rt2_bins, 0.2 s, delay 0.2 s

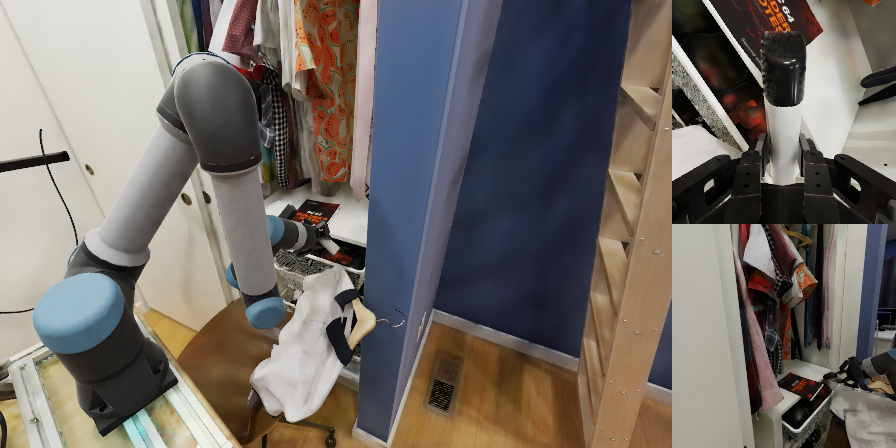R 567 26 43, 78 15 -61, 62 -31 72, 25. Camera 24 -549 636, 60 57 -56, 68 -73 -1

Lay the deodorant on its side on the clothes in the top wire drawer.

0 124 129 120 100 121 129 255
